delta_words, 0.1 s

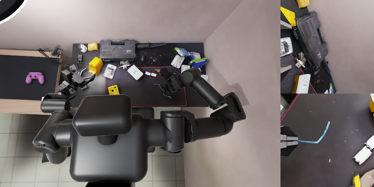R 177 892 156, -22 97 -7, 86 23 47, 3. L -344 769 262, 54 42 73, 82 -6 -57, 68. Camera 984, 0 99 15, 100 0 0

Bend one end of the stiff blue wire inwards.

R left 3 up 6 away 4 cw 1 tipleft 1 close 3 L right 6 down 2 near 1 cw 1 tipright 1 close 1
